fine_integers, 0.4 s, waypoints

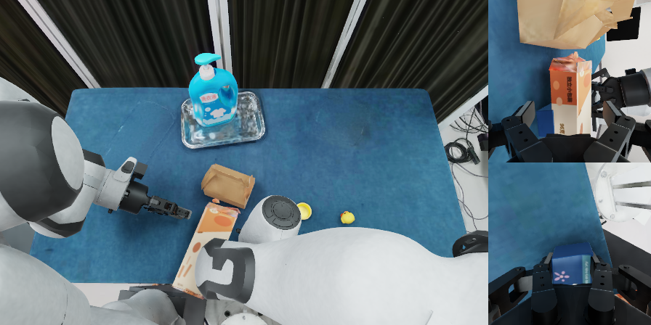R 170 30 27, -20 18 -96, -95 22 24, 40. L 257 195 79, -15 -90 -42, -12 -41 91, 82. Camera 117 19 863, 36 5 -93, 11 -99 -1
16997,3025,2738,18863,-24218,-4128,3983,25725,19469,7889,19947,-2127,-707,8238

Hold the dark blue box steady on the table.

17005,2959,2849,18885,-24040,-4117,7169,27993,28610,17047,23802,-2564,-273,8187
